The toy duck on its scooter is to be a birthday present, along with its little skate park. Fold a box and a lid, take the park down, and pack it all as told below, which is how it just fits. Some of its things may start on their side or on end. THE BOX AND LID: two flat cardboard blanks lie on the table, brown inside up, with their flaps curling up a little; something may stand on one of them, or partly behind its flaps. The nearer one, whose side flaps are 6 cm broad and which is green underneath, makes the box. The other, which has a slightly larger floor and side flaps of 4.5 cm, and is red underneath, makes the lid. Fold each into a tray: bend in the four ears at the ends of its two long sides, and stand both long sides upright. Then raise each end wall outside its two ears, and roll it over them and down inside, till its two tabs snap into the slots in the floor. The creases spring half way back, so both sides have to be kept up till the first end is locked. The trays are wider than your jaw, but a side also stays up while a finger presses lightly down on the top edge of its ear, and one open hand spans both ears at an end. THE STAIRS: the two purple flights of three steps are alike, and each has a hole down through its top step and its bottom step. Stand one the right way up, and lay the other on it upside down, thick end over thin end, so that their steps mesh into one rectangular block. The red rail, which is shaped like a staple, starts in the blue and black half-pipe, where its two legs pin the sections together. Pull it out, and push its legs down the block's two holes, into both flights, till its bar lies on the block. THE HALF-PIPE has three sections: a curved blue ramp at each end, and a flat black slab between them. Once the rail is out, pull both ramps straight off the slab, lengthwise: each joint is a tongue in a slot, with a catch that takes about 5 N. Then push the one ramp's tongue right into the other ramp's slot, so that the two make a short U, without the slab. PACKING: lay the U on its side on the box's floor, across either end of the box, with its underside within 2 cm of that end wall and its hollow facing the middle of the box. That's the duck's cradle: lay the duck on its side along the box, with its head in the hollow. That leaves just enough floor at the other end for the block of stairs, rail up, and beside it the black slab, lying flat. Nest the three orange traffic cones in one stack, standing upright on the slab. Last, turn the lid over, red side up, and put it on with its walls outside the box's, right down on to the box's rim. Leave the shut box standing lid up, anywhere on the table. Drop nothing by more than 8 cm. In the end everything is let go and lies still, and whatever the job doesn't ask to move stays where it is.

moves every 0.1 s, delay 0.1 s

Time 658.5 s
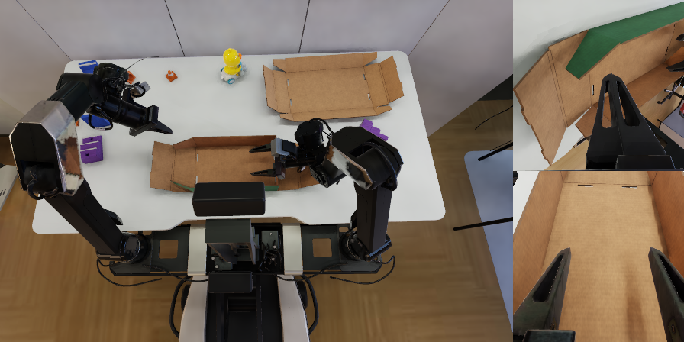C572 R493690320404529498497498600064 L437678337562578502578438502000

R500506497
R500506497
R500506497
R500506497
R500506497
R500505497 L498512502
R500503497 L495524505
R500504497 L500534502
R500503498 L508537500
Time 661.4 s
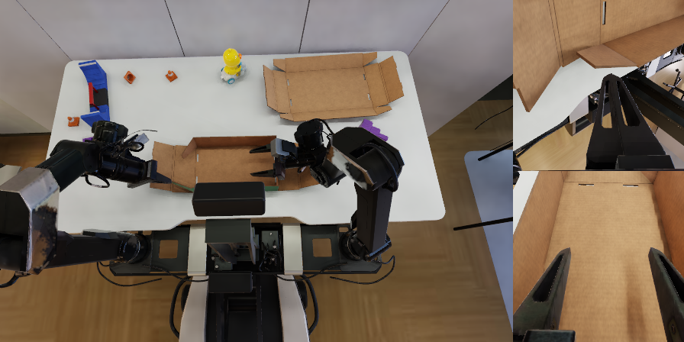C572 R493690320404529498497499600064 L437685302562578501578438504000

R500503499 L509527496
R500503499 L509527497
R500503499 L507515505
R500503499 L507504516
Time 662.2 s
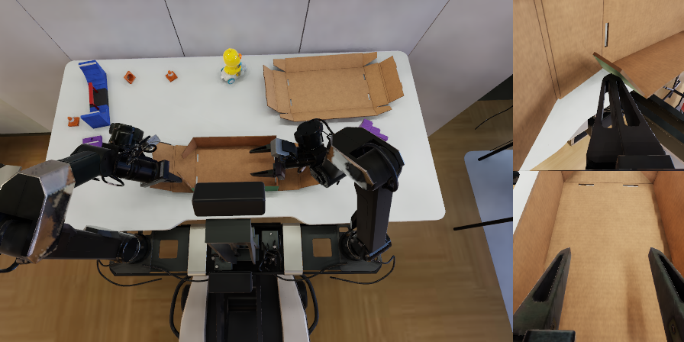C572 R493690320404529498497499600064 L444692307563578502578437504000

R500503499 L507486509501502499500
R500503499 L493473504
R500503499 L487468503501499498500
R500503499 L479477507502499497500
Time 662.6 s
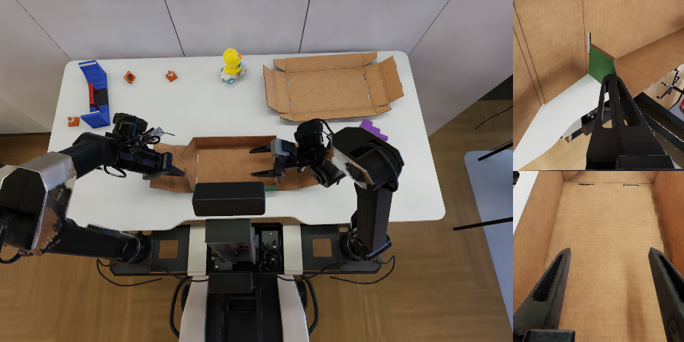C572 R493690320404529498497499600064 L445687310563577500577437504000

R500503499 L469487509502500497500
R500503499 L468494510
R500503499 L467498510499497499500
R500503499 L465500510499498498500
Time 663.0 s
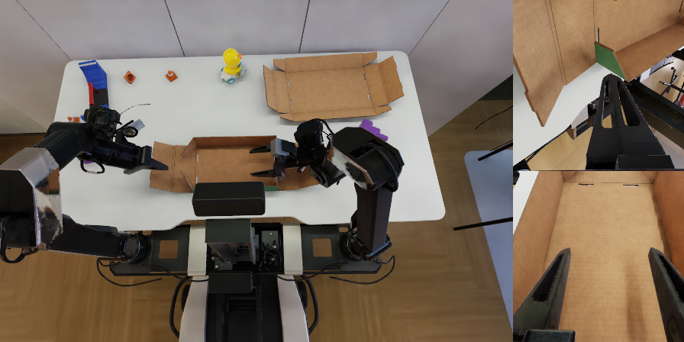C572 R493690320404529498497499600064 L434681312566575502575434500000

R500503499 L466500510498498498500
R500503499 L467501511498498498500
R500503499 L467501511499498497500
R500503499 L469502510498498498500
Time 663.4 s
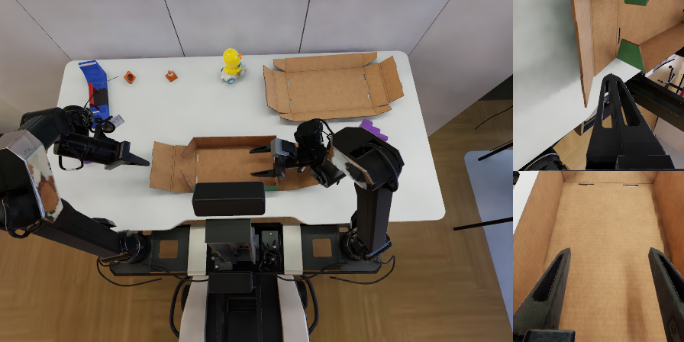C572 R493690320404529498497499600064 L421681315568573503573432500000

R500503499 L479502506
R500503499 L488508504499499499500
R500503499 L493513502
R500503499 L494515501
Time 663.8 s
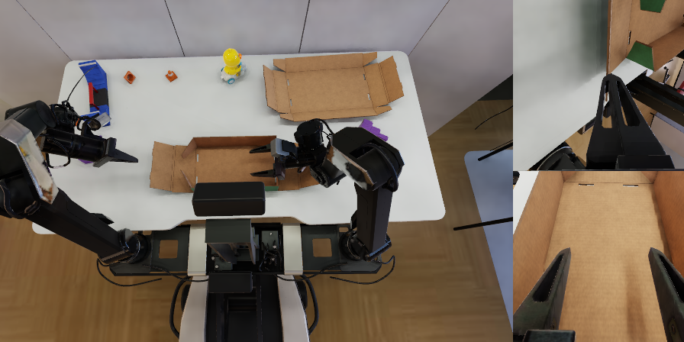C572 R493690320404529498497499600064 L414682318570572503572430502000

R500503499 L496512500
R500503499 L496510500499500499500
R500503499 L497509500
R500503499 L497509500
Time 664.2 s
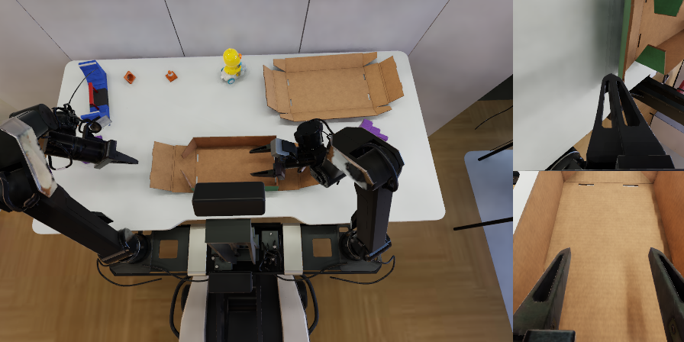C572 R493690320404529498497499600064 L412686318570571503571430502000

R500503499 L497508500
R500503499 L497508500
R500503499 L498505500
R500503499 L499503499
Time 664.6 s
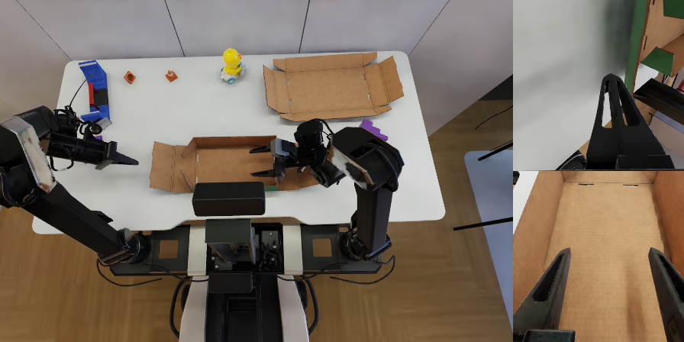C572 R493690320404529498497499600064 L412689318571571503571429503000

R500503499
R500503499
R500503499
R500503499
R500503499
R500503499
R500503499
R500503499 L509505500
R500503499 L519510500
R500503499 L523510499
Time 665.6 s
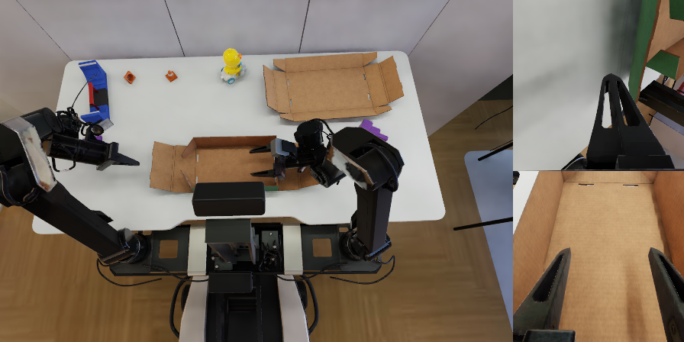C572 R493690320404529498497499600064 L413691318570571503571430504000

R500503499 L521508498
R500503499 L515504499
R500503499 L511502499
R500503499 L510494500
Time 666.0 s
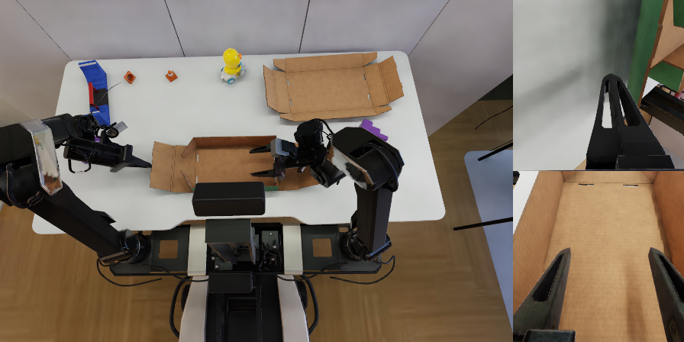C572 R493690320404529498497499600064 L419695318570571502571430504000

R500503499 L512487500
R500503499 L514478500502501498514
R500503499 L515471501502501497509
R500503499 L514475501502500495518
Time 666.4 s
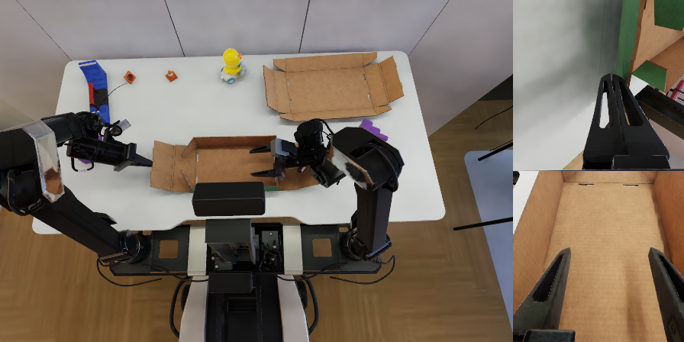C572 R493690320404529498497499600064 L423690318571570502570429504006

R500503499 L514481501502500495512
R500503499 L517489500501500495521
R500503499 L522492500501501494515
R500503499 L524498499501501494522
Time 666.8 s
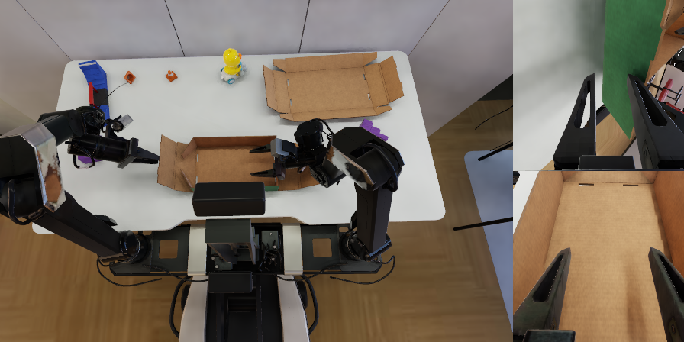C572 R493690320404529498497499600064 L429684319576565503565424504030

R500503499 L525502498501501494516
R500503499 L523506498501501494522
R500503499 L522508498501502495515
R500503499 L527506497500502497508
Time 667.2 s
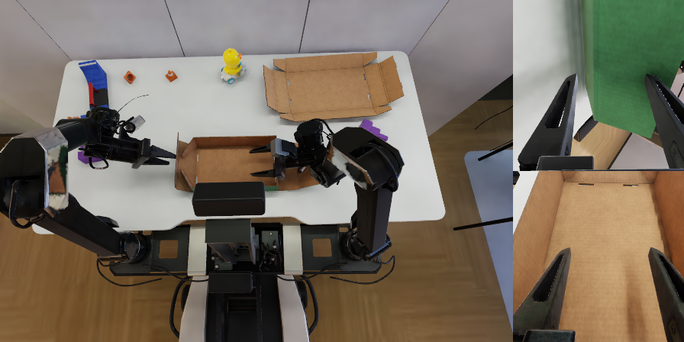C572 R493690320404529498497499600064 L438686320580559504559419503059

R500503499 L532503497
R500503499 L533500497502502503490
R500503499 L531498497502502507490
R500503499 L521497497502502507492
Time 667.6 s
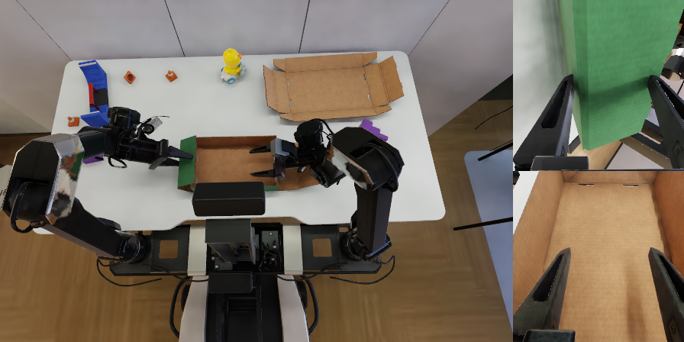C572 R493690320404529498497499600064 L449689320579561504561421505057

R500503499 L513496497502503506500
R500503499 L507497499501502511500
R500503499 L507498499501501516500
R500503499 L508498499501502518500
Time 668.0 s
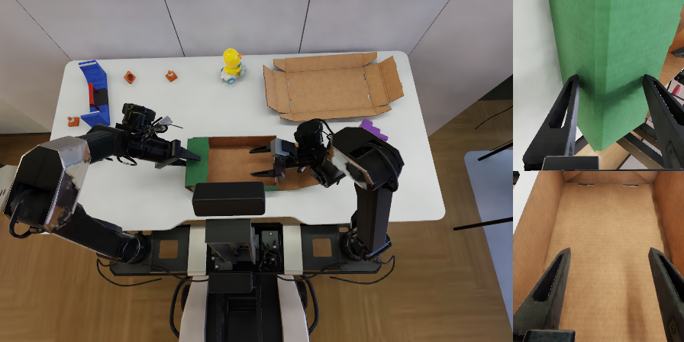C572 R493690320404529498497499600064 L452689320568573503573432505052

R500503499 L507498499501502518500
R500503499 L507498499500502518500
R500503499 L506500499500501518500
R500503499 L506501499500501518500
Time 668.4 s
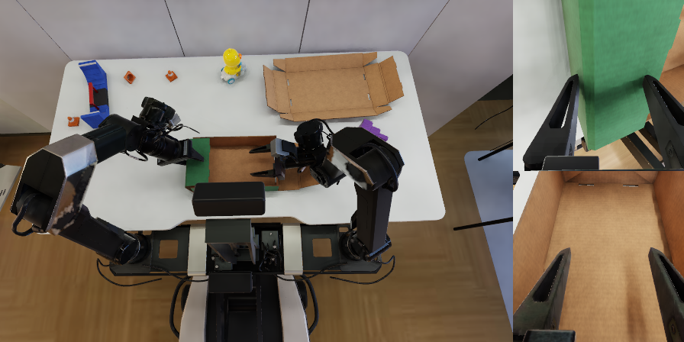C572 R493690320404529497497499600064 L453689320546589503589454504052

R500503499 L505501499499502518500
R500503499 L505503499499502519500
R500503499 L506505499499501519500
R500503499 L503510499499501518490
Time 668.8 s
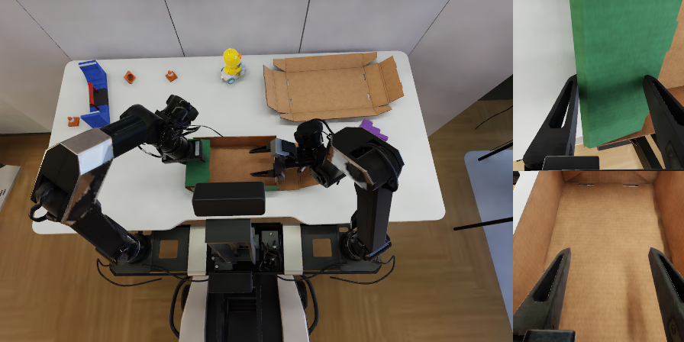C572 R493690320404529497497499600064 L453690320520598502598480505052

R500503499 L500515499499501517490
R500503499 L498517499499501510486
R500503499 L497517498498501504490
R500503499 L496514498499500502495
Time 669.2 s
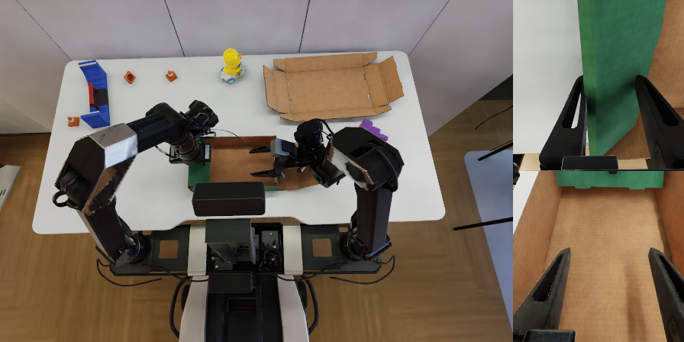C572 R493690320404530497497500600064 L453695320503600501600497504037

R500503499 L496511499
R500502499 L496510498
R500502499 L497507498
R500502499 L496503499499500501466
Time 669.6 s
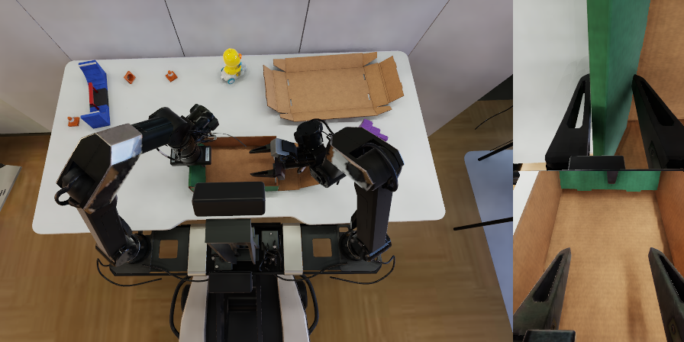C572 R493690320405530497497500600064 L452698320502600501600498504034

R500502499 L495500499499500501466
R500502500 L494499499499500501480
L497499499500500500492
L498499499500500499492
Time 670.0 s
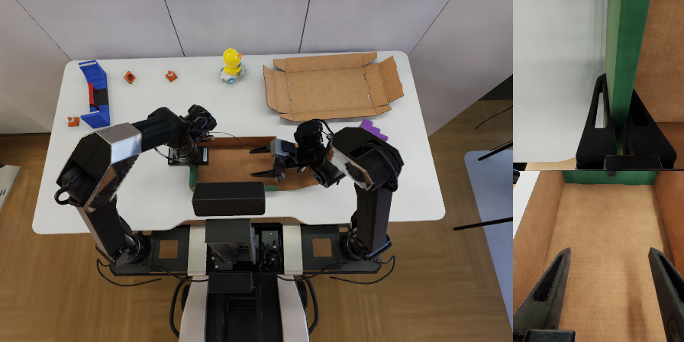C572 R493690320405530497497500600064 L450699320500600501600500504009

L499499498499500499492
L499498498
L499497499
L499497499
L498498499
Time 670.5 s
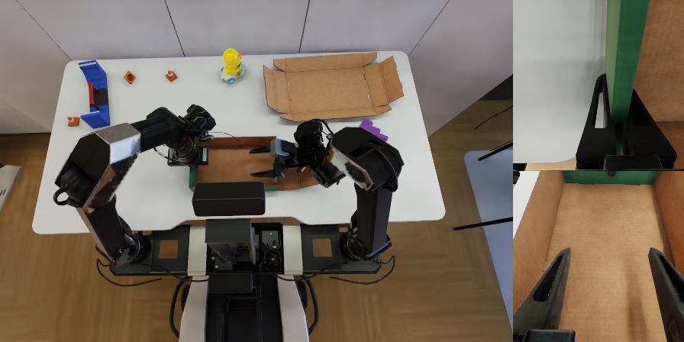C572 R493690320405530497497500600064 L450699320501600501600499504009

L498498499
L499499498
L499499498
L499499498
L499499499
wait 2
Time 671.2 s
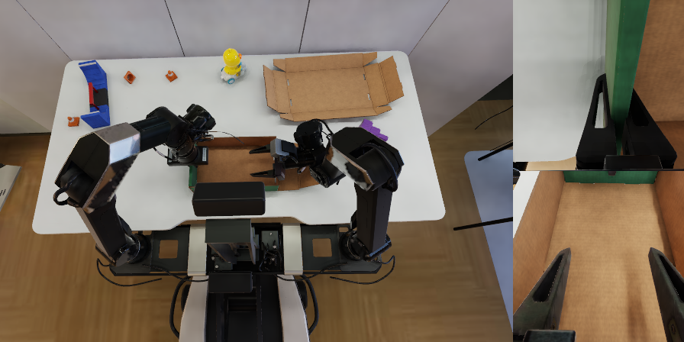C572 R493690319405530497497500600064 L450699320501600500600499504009

hold
R502496500
R503490500
R509479500
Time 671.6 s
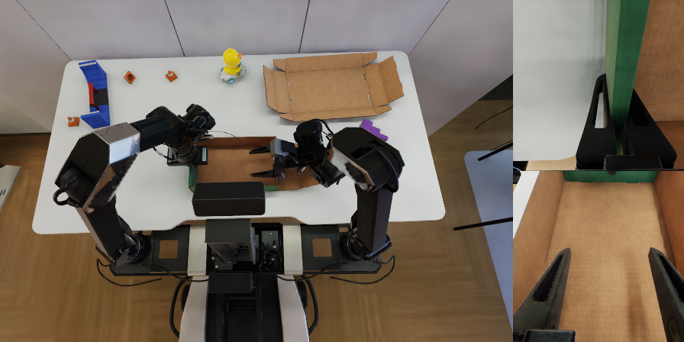C572 R493690319405531497497501600064 L450698319501600500600499504009

R513469503
R517464506500503502500
R519464507497505501500
R522476506493508499500
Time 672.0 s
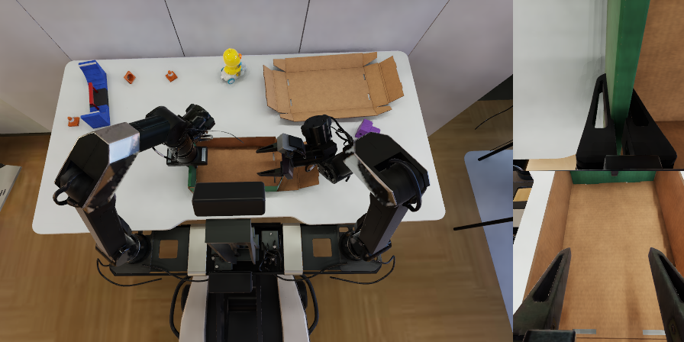C572 R499684318406534496499509600064 L449698319501600499600499504009

R522484507490510498500
R523491506488510497500
R523492507488510497500
R523491507488511497500
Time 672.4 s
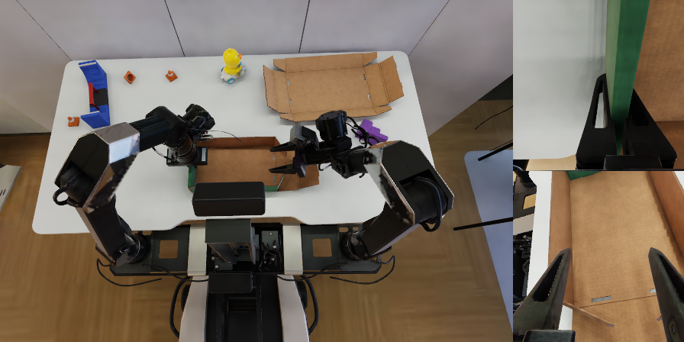C572 R508681319408540500512527595064 L449698319501600499600499504009

R523491507489511497500
R524492507489511497500
R524492508488511497500
R524493508488511496460
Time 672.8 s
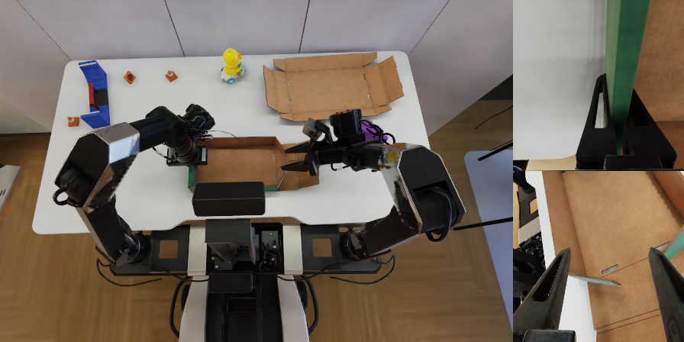C572 R517681319411546503527546584064 L450698319501600499600499504009

R524493509489511496460
R524493508489511496460
R524494508488511496469
R524496508488511496482
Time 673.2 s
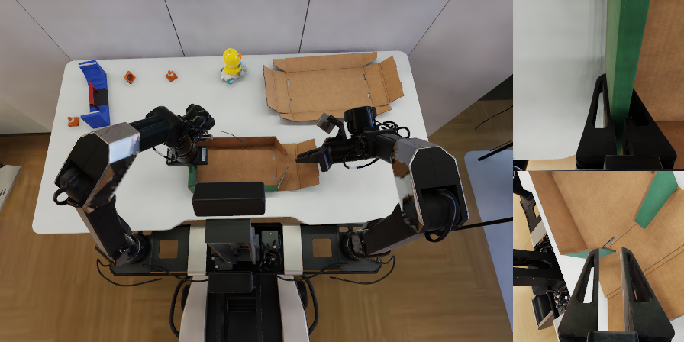C572 R526681320416554505543561567010 L450698319501600499600499504009

R524499509488511496500
R524501508488511496500
R524503508488511496500
R523505508488510495500
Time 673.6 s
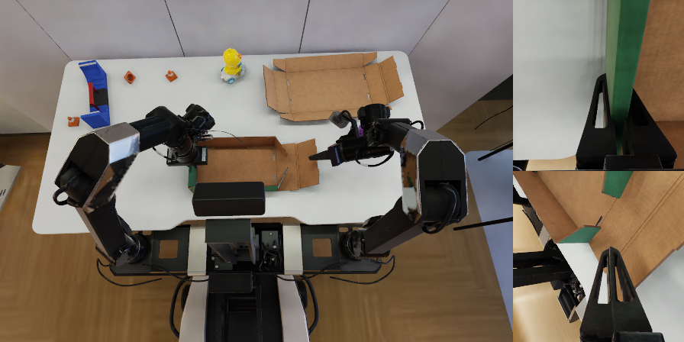C572 R535683321421561503555569546000 L450698319501600499600499504009

R523507508487511495500
R514503508494507497500
R512503507496506498500
R513504506494506497500
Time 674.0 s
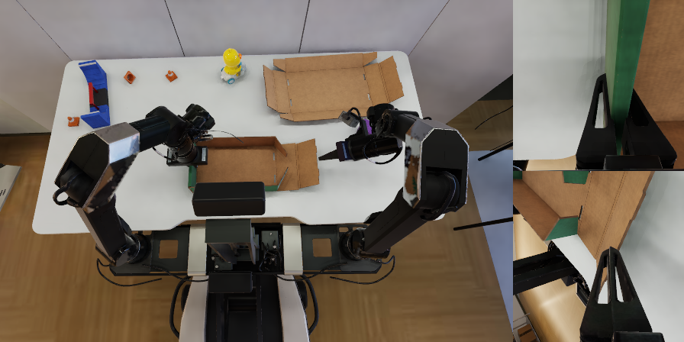C572 R542686321425566501564572527000 L450698319501600499600499504009

R515505507493507497500
R509501507498505498500
R508500507499504498500
R508501506499503498500
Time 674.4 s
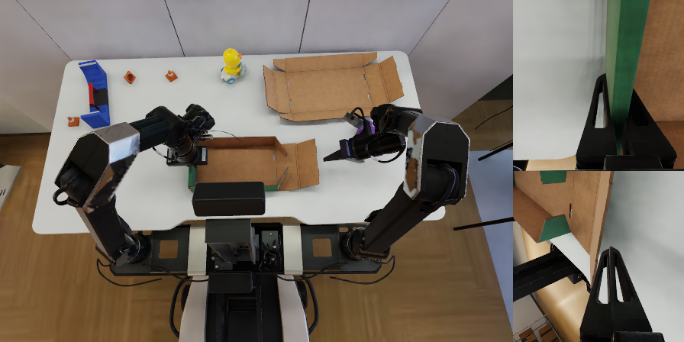C572 R546688322427569498568572514000 L450698319501600499600499504009

R509502507498504498500
R509502506498504498500
R509501506498504498500
R509501507498504498500
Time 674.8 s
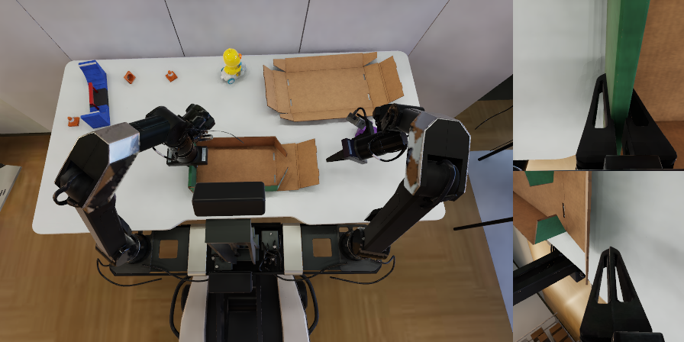C572 R548690322429570496570571507000 L450698319501600499600499504009

R506500507501503499500
R504499507503502500500
R502498506503501500500
R502498505503501499500
